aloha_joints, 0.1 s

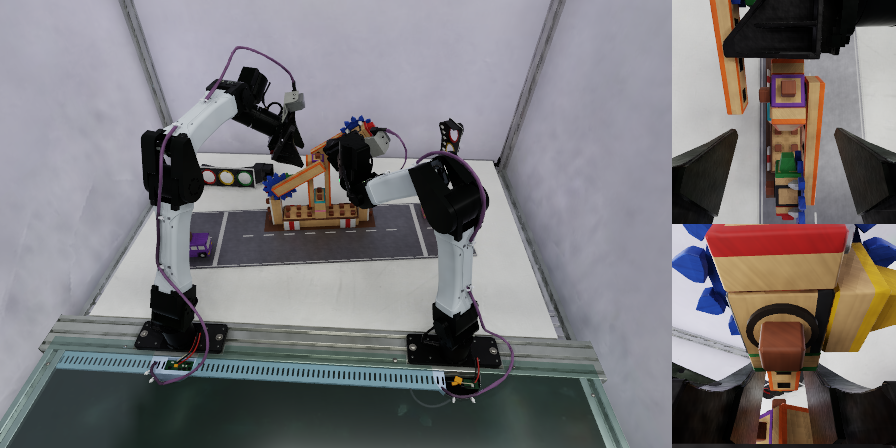R joints 38 104 63 40 32 58, 464 -20 236, 99 11 -1, 5 -53 -85, 31. L joints -16 116 119 -61 53 52, 416 68 244, 9 -86 -51, -99 -10 0, 87. Camera -459 -83 819, 72 5 -69, 6 -100 -1
[-0.273, 2.025, 2.075, -1.067, 0.926, 0.915, 1.00, 0.669, 1.808, 1.102, 0.705, 0.564, 1.012, 0.36]

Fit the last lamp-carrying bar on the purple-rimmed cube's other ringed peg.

[-0.273, 2.025, 2.075, -1.067, 0.926, 0.915, 1.00, 0.688, 1.765, 1.072, 0.680, 0.586, 1.018, 0.00]
